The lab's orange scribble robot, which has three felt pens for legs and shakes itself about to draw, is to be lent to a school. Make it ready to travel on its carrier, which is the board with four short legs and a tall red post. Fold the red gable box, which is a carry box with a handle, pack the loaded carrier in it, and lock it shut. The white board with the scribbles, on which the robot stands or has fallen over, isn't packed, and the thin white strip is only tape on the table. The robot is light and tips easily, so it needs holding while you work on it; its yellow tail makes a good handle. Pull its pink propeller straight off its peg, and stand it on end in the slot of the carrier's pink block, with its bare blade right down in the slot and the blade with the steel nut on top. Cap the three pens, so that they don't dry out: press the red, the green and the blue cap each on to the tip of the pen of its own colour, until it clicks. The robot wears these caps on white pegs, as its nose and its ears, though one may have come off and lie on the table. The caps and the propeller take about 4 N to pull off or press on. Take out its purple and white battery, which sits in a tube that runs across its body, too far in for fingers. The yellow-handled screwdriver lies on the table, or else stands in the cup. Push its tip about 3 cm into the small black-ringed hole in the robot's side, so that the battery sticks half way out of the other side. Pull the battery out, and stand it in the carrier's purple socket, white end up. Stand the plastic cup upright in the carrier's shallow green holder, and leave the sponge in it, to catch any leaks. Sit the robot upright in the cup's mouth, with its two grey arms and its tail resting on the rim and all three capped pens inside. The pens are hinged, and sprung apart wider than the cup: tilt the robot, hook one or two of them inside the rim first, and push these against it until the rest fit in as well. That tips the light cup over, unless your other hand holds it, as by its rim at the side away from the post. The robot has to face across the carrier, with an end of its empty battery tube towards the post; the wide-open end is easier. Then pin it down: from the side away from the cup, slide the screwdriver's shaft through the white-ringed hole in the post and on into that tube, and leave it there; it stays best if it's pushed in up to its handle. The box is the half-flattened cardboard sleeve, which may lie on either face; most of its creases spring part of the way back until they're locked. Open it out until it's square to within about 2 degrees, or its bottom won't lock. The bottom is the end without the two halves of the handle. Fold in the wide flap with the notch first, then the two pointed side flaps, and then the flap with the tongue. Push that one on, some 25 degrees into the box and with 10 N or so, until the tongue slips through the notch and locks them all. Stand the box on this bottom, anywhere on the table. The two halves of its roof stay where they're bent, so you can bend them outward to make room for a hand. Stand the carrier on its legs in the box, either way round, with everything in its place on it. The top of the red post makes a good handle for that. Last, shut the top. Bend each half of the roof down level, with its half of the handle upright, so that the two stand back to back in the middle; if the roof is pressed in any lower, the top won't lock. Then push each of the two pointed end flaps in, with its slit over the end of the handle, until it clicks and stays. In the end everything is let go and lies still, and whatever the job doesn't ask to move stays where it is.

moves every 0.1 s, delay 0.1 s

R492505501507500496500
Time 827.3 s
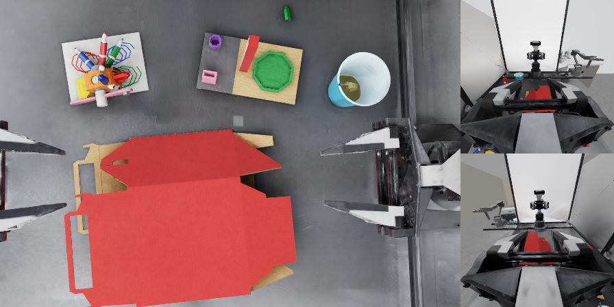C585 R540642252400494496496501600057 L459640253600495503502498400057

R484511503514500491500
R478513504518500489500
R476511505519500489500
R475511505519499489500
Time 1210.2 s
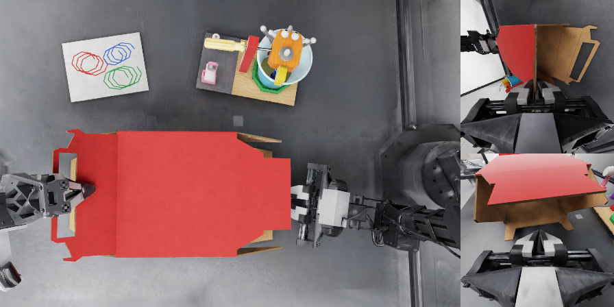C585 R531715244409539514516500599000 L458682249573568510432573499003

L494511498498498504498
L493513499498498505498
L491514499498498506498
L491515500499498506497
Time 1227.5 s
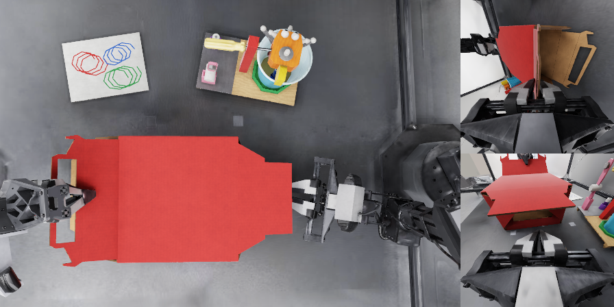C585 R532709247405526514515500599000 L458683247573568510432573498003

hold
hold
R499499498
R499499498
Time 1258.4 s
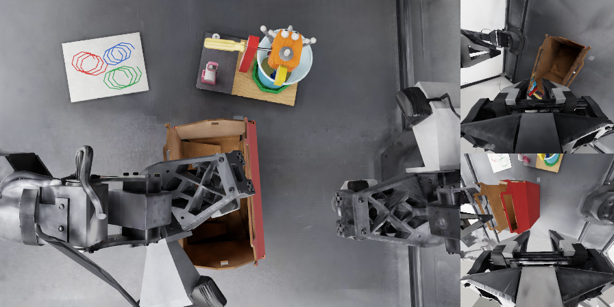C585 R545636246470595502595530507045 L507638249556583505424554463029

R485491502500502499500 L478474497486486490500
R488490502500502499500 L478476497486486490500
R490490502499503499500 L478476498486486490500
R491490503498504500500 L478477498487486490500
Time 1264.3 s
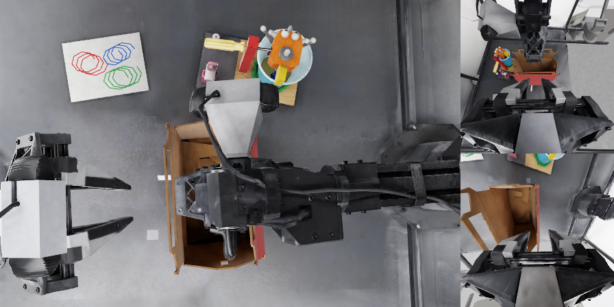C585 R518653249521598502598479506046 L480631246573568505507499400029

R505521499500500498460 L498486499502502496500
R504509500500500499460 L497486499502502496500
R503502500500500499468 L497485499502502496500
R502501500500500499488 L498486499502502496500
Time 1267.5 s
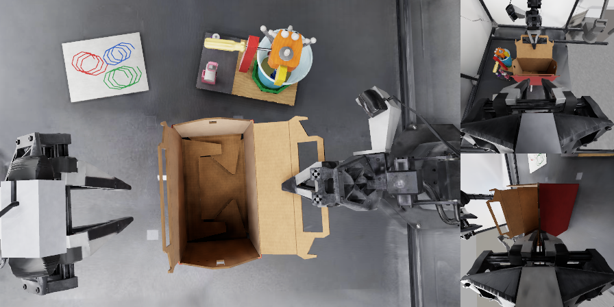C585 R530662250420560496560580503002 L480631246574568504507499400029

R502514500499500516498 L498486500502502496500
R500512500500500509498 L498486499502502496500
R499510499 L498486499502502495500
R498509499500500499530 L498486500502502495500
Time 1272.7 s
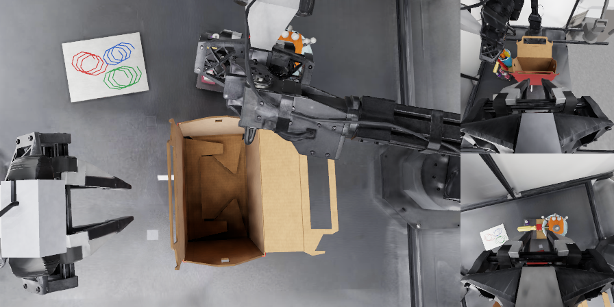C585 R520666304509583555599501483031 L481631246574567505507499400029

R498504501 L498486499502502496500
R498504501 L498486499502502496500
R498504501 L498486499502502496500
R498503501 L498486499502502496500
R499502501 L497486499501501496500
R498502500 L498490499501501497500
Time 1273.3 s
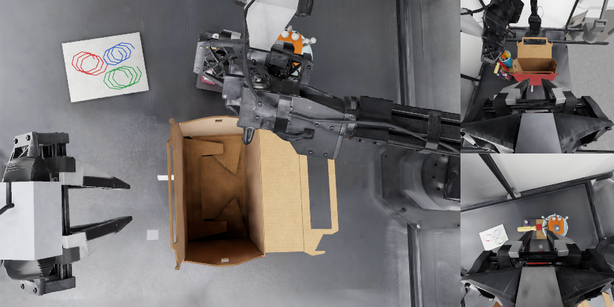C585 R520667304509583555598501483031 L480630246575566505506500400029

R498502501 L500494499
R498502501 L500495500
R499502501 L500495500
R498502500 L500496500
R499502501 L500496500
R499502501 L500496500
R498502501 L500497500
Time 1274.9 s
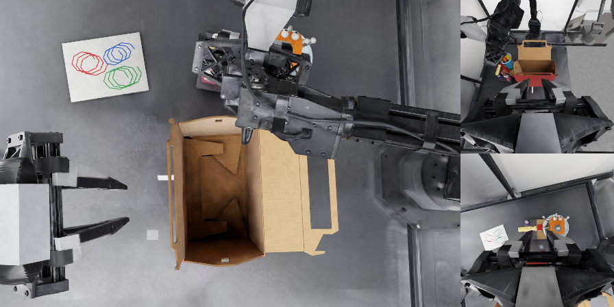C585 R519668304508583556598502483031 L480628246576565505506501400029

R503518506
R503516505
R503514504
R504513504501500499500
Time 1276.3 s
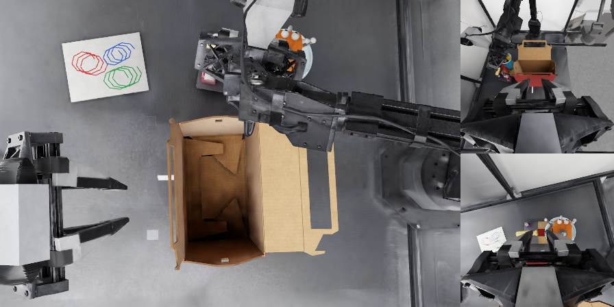C585 R519676308506582557599504484031 L480628246576565505506501400029

R502504500
R502503500
R502503500
R502502500
R502502500
R502502500
R501501500
hold
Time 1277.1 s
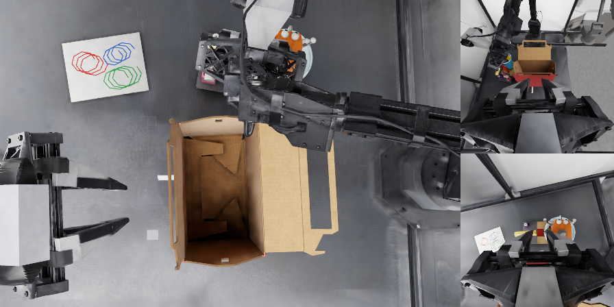C585 R520677308507582557599502484031 L480628246576565505506501400029

hold
R501501500
R503501500
R503500500500500500468
R501498500500500500468
R500498500500500501482
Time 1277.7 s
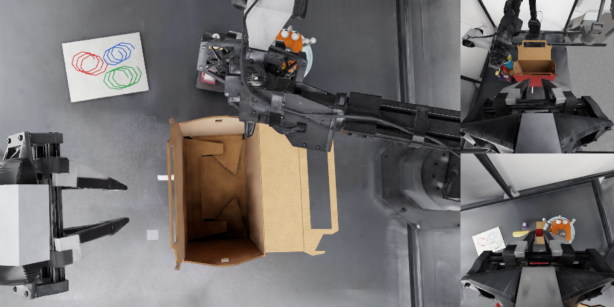C585 R521677308508582557599502483016 L480628246576565505506501400029

R500498500500500501484
R500498500500500501484
R500498500500500501484
R500498500
R500498500
R500498500
R500498500
R500493500
R500488500
R500483500
R499478500
R498473500
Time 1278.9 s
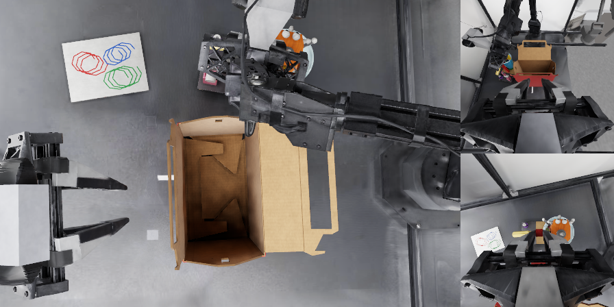C585 R521677307510582556599500483016 L480628246576565505506501400029

R497468501501499503490
R496463502502499503490
R496460502502500503490
R497457501502500504490
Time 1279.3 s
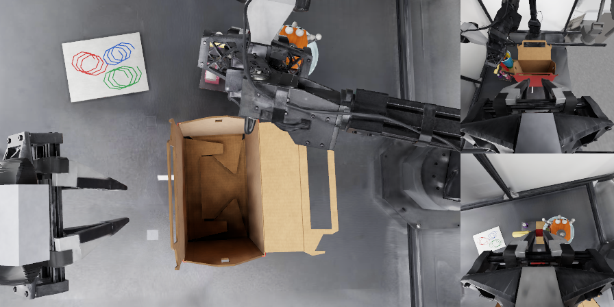C585 R521671307510582556599499483016 L480628246576565505506501400029

R498455501501500504490
R498454501501499504490
R498454501502499503490
R498465501502500503490
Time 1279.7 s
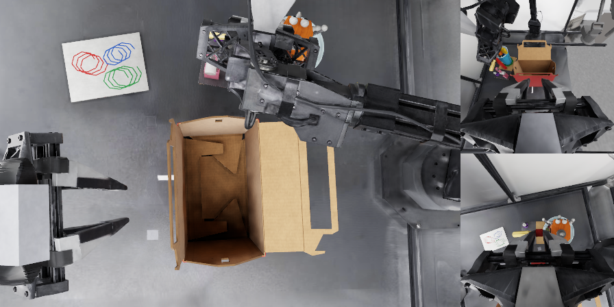C585 R521661308510583555599499484016 L480628246576565505506501400029

R498476500502500503490
R499483501502500504490
R499486501502499503490
R498486501502499503490
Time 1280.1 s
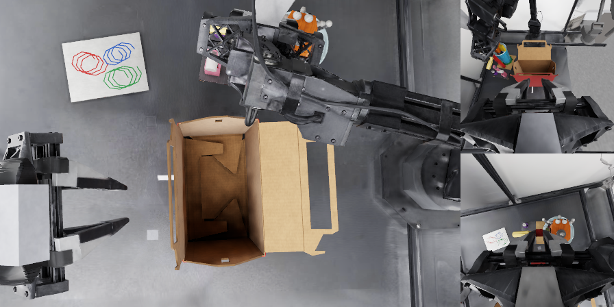C585 R521657308511583555599499483016 L480628246576565505506501400029

R498486501502499503490
R498486501502499503490
R498486501502499503490
R499486501502499503490
R499485501502499503490
R499488501502500503490
R499488501502500503490
R499489500
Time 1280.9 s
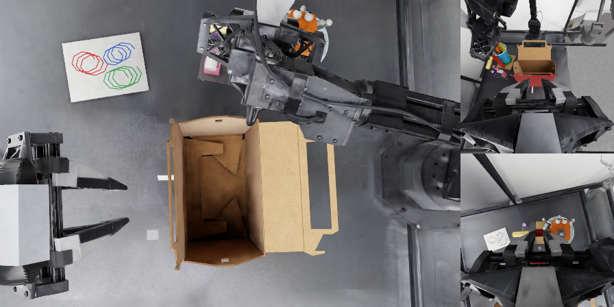C585 R521656308510583556599500483016 L480628246576565505506501400029

R498489500
R501476502501494502490
R503463502501488501490
R505454502501485502490
R506452502501485502490
R506454502500486502490
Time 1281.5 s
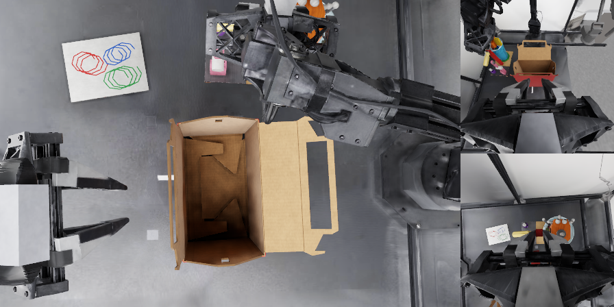C585 R522647308503582556600498499016 L480628246576565505506501400029

R506457502500487502490
R506459501500486502490
R506459500500486503490
R505460498500485503490
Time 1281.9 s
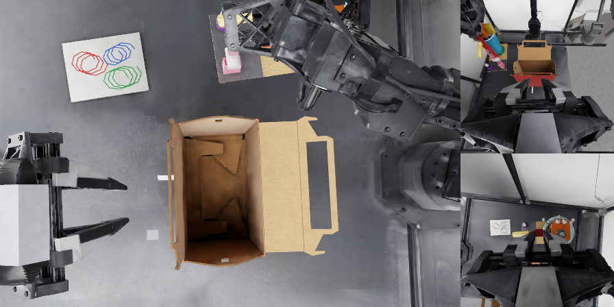C585 R524635308493583555599497517016 L480628246576565505506501400029

R505461498501484503490
R505462496501483503490
R505462496500482503490
R504464495500482503490
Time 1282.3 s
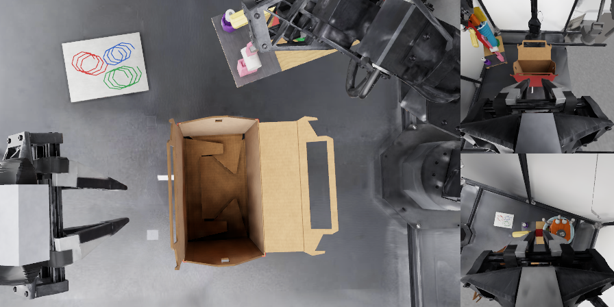C585 R526625307484583553594497534016 L480628246576565505506501400029

R504466495500483503490
R503469492500483503490
R503470490500483503490
R501474485500483503490
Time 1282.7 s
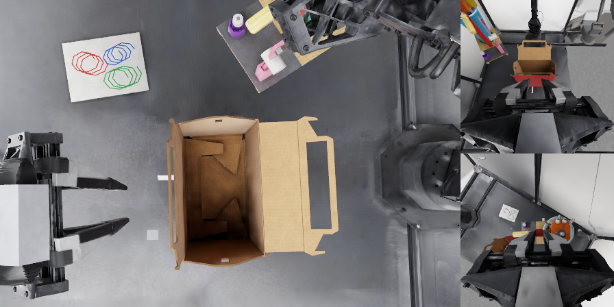C585 R528614305471584547583497556016 L480628246576565505506501400029

R500478482500483503490
R498483477500483503490
R497486474500483503490
R495489469500482503490
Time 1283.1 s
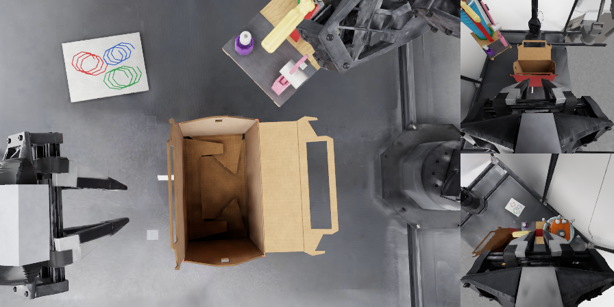C585 R529609300462583541570497571016 L480628246576565505506501400029

R494492465499481502490
R493495463499480502490
R492498462499480501490
R492498462499481501490
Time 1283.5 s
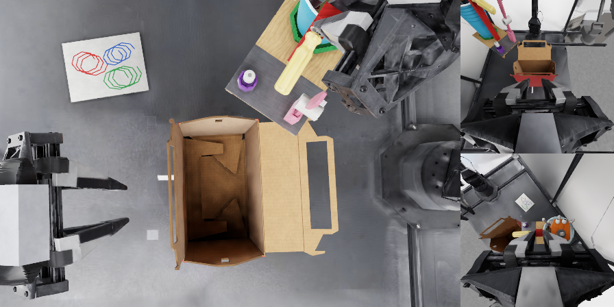C585 R529606289453583532554498584016 L480628246576565505506501400029

R491499461499481501490
R490499460499482501490
R489499460499483501490
R488500459499484501490
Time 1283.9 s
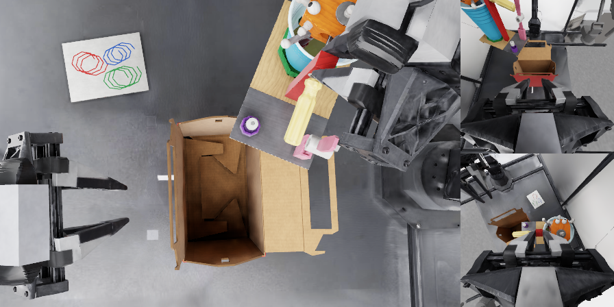C585 R528605278448583522536498593016 L480628246576565505506501400029

R488501458499485501490
R487501457499485501490
R486502455499484500490
R486502456499485500490
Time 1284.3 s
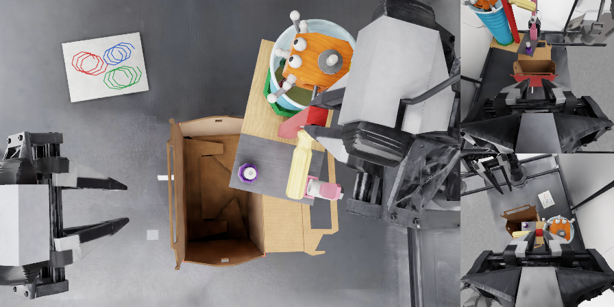C585 R525605265445582513520498598016 L480628246576565505506501400029

R484503457499486500490
R487501470499490501490
R485501475499492501490
R482502478499492501490
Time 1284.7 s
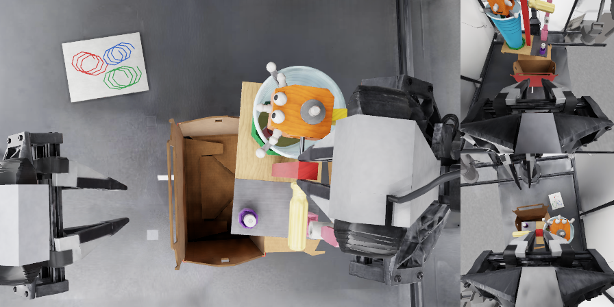C585 R523606253444583506508498600016 L480628246576565505506501400029

R483502482499493500490
R482502484499494501490
R481502487499495501490
R481502487499495501490
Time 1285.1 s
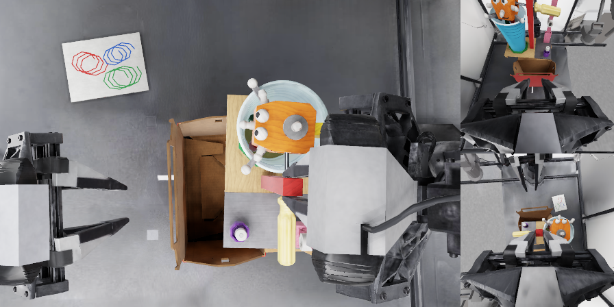C585 R520606250444583503503498600016 L480628246576565505506501400029

R484502487499496501490
R486500489499496501490
R486500489499496501490
R486501490499496501490
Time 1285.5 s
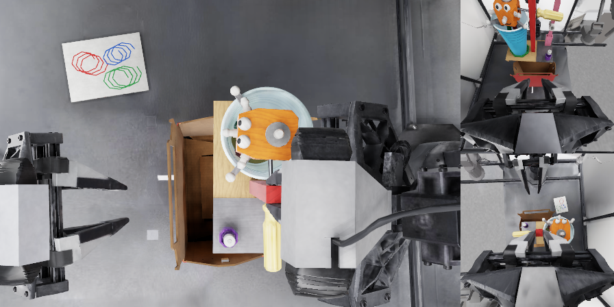C585 R516607248444583502501498600016 L480628246576565505506501400029

R486502490499496501490
R486501489499496501490
R488500490499497501490
R491499491498497501490
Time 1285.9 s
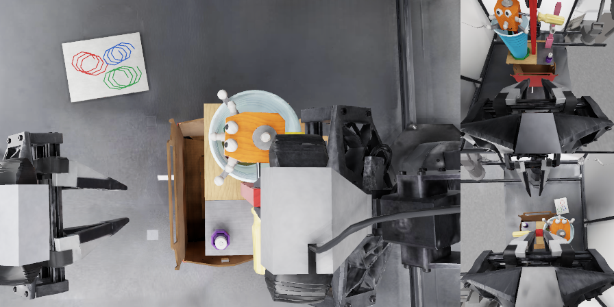C585 R513608248444583501499498600016 L480628246576565505506501400029

R493499492499497501490
R494499493499498501490
R495499493
R495500493
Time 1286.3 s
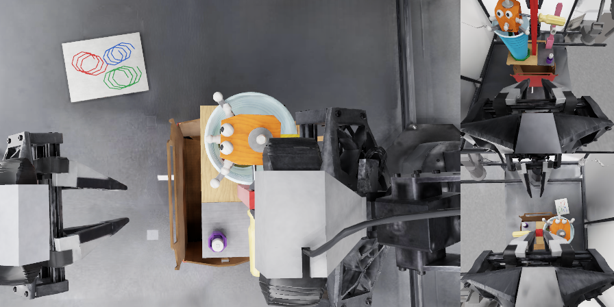C585 R513607247444583501499498600016 L480628246576565505506501400029

R495500492499497501490
R495500492499497501490
R495499492498498501490
R495500492
R495500493
R495500493
R495500493
R495500493
R493504492499497501490
R491508491499497502490
R491513491
R493515491
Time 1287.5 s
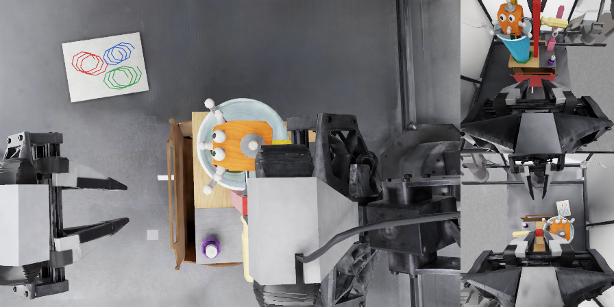C585 R511609246443582499497499600016 L480628246576565505506501400029

R495511492
R497509494500499501490
R498506495
R499505495499499502490
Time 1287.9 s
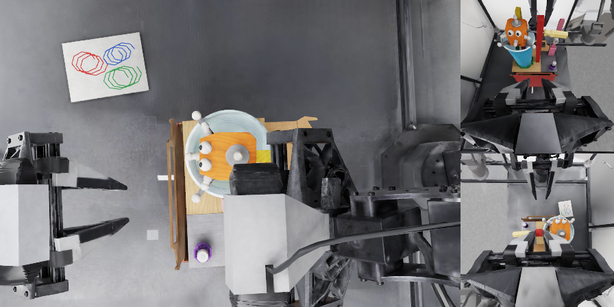C585 R508614243443582499496498600016 L480628246576565505506501400029

R500504495
R500503495
R501502495
R502499496
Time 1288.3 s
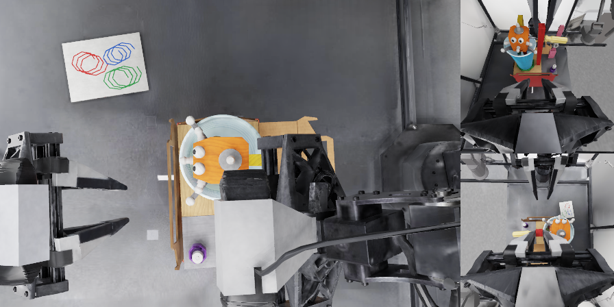C585 R507617243443582498495499600016 L480628246576565505506501400029

R503497497
R504496499
R504496499
R504496499
R503496499
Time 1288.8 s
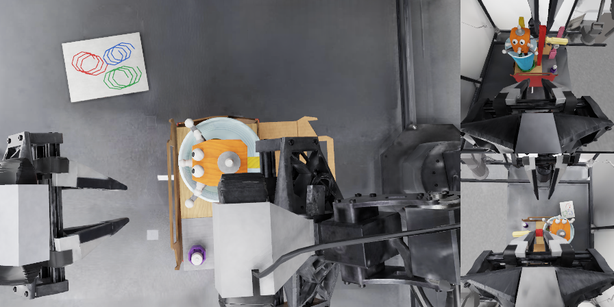C585 R506617242443582498495499600016 L480628246576565505506501400029

R503496499
R503496499
R503496499
R503496499
R503496499
R502497499
R501498498
hold
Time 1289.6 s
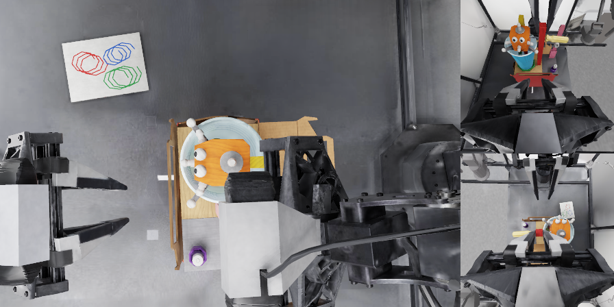C585 R507616242442581498495499600016 L480628246576565505506501400029

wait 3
R502501501
R502502504499500499490
R503503507
R502504509500501498490
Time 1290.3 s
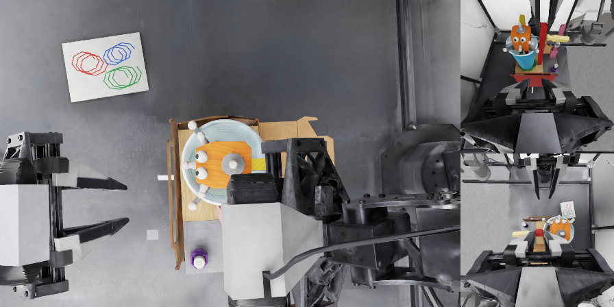C585 R507616242442582497494500600016 L480628246576565505506501400029

R501503509
R501503506
R501502504
R501502504
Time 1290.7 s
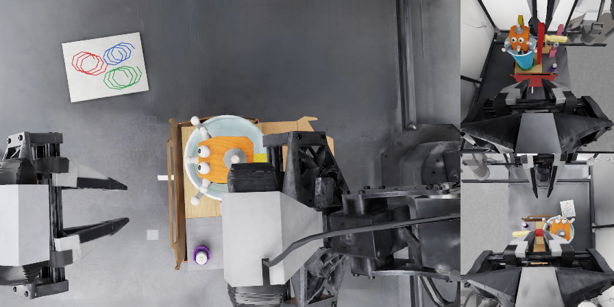C585 R508617243443582497495501600016 L480628246576565505506501400029

R500501504
R500501504
R500501504
R500501503
R500501503
R500501503
R500501502
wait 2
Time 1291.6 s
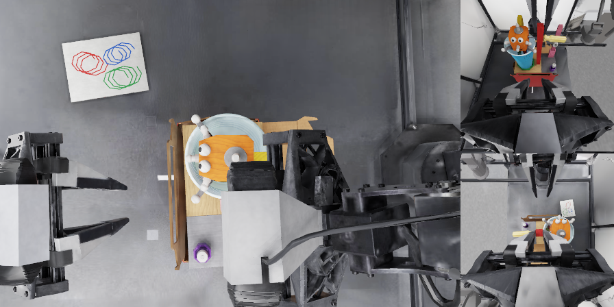C585 R508617243443582497495500600016 L480628246576565505506501400029

hold
R500503502
R500504502499501499490
R499504503
R498505503
R499507501
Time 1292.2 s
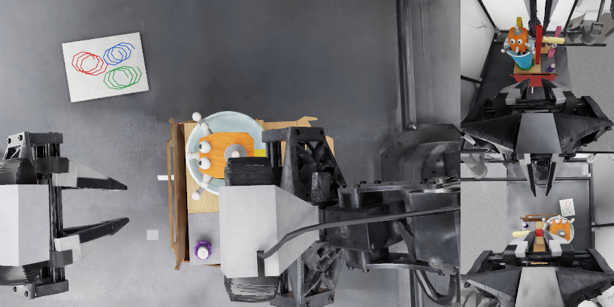C585 R508618244444583498496500600016 L480628246576565505506501400029

R499507501500501500490
R500507501
R500506500
R500507500
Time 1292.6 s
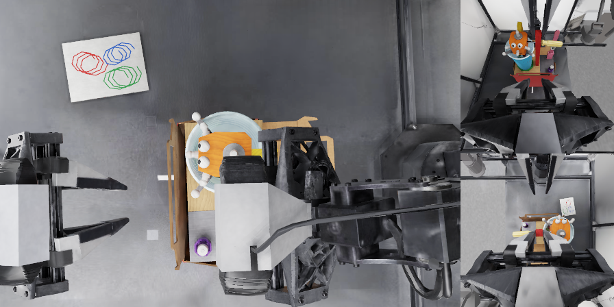C585 R508621245445583498496500600016 L480628246576565505506501400029

R500507500
R500506500
R499507500
R500507500
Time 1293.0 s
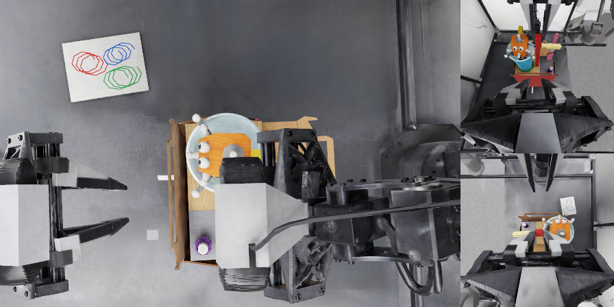C585 R508624244445583498496500600016 L480628246576565505506501400029

R499507500
R500506500
R500506500
R500507500
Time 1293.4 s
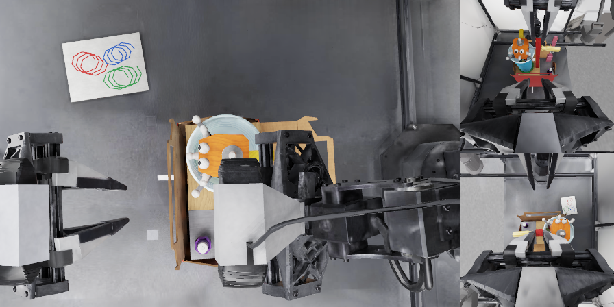C585 R508627244445583498496500600016 L480628246576565505506501400029

R500507500
R499507500
R500507500
R499507500
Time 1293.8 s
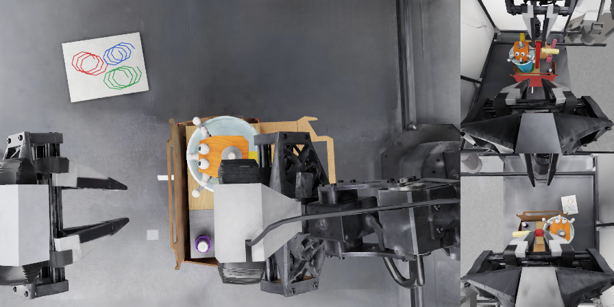C585 R508630244445583498496500600016 L480628246576565505506501400029

R500507500
R499507500
R499507500
R500506500
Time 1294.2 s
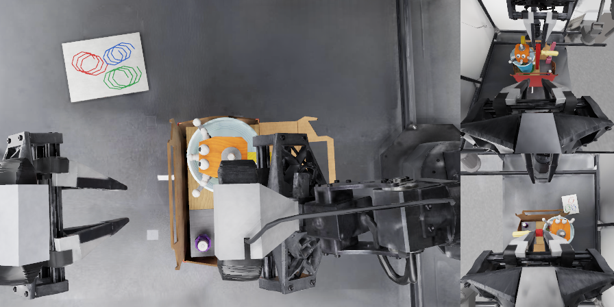C585 R508632244445583498496500600016 L480628246576565505506501400029

R500508500
R500506500
R500507500
R500507500
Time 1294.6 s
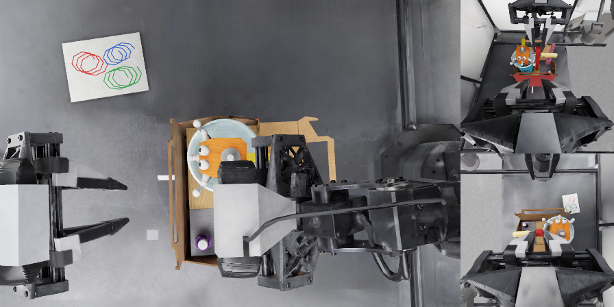C585 R508635244445583498496500600016 L480628246576565505506501400029

R499507500
R499508500
R499507500
R500507500
